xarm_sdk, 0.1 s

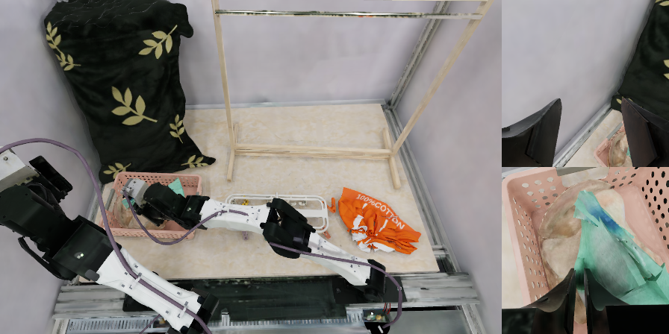R 236 357 85, 33 83 -45, 93 -36 1, 9. L 150 471 428, 75 66 0, 66 -75 0, 62. Camera -184 18 932, 56 0 -83, -3 -100 -2
right.set_servo_cartesian([235.9, 356.9, 85.1, 178.1, -63.1, 70.4])
right.set_gripper_position(86)
left.set_servo_cartesian([149.7, 471.2, 428.4, -139.0, -89.9, 0.4])
left.set_gripper_position(599)

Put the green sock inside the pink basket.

right.set_servo_cartesian([232.1, 367.5, 76.8, 179.6, -64.1, 68.2])
right.set_gripper_position(0)
left.set_servo_cartesian([149.8, 471.1, 428.5, -130.2, -89.9, -8.4])
